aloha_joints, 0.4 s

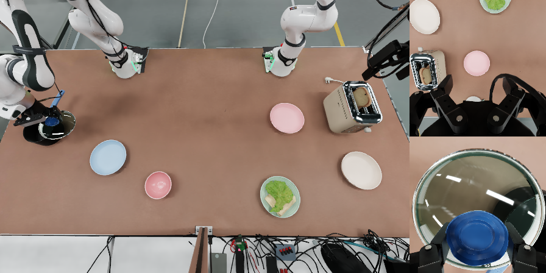R joints -8 1 -18 -138 -8 143 -46, 459 -764 159, 5 -12 -99, 44 -89 13, 61. L joints -3 -3 -1 -81 0 80 -5, 519 497 556, 4 0 -100, 2 -100 1, 87. Camera 822 26 940, -33 -1 -94, 0 100 -1
[-0.057, -0.057, -0.019, -1.413, 0.002, 1.396, -0.092, 1.00, -0.135, 0.011, -0.319, -2.401, -0.131, 2.497, -0.809, 0.70]

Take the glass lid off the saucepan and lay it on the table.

[-0.057, -0.057, -0.019, -1.413, 0.002, 1.396, -0.092, 1.00, -0.119, -0.016, -0.291, -2.526, 0.038, 2.576, -0.942, 0.23]
